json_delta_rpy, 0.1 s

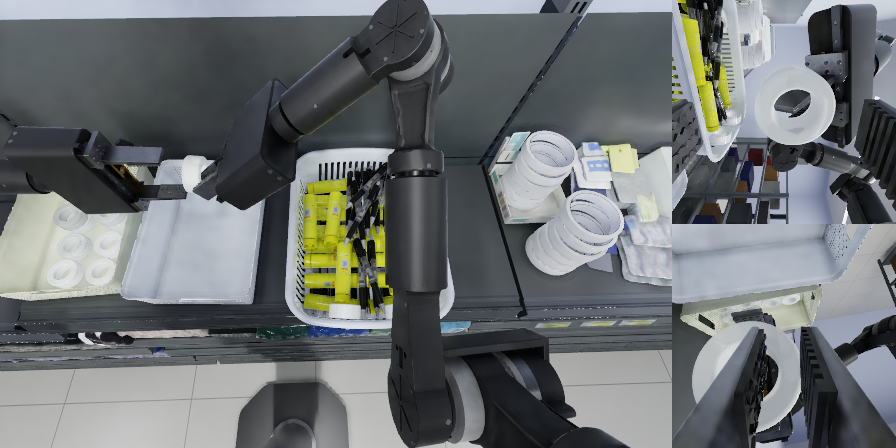R 489 -23 209, -12 77 -62, -98 0 18, 15. L 509 40 201, 0 -100 -1, 0 -1 100, 72. Camera 256 -177 554, 45 -3 -89, -3 -100 2

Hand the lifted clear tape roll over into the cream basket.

{"right": {"grip": 0.00}, "left": {"position": {"x": 0.3, "y": 0.1, "z": 0.6}, "rotation": {"roll": -0.3, "pitch": 0.0, "yaw": 0.3}, "grip": 0.89}}
